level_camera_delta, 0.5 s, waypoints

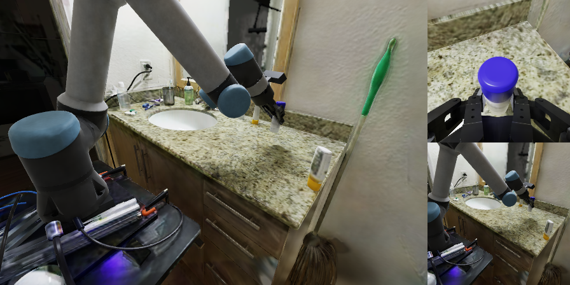R 245 218 650, 62 74 25, 38 0 -92, 33. Camera 328, 1 45 89, 100 -2 0

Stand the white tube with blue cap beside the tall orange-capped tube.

R528505652503440496467
